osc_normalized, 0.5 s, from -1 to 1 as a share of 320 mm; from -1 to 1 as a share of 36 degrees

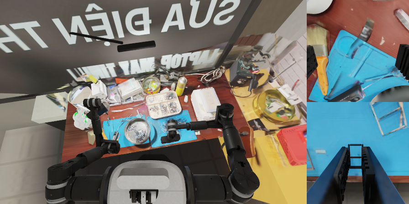R 290 -148 15, 0 1 -100, 16 -99 -1, 13. L 485 415 113, 2 -4 -100, 64 -76 4, 80. Camera 72 -38 1249, 43 2 -90, 0 -100 -2

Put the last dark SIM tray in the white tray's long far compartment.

[-0.002, -0.003, 0.065, 0.000, 0.000, 0.000, 0.77, 0.000, 0.000, 0.000, 0.000, 0.000, 0.000, -1.00]
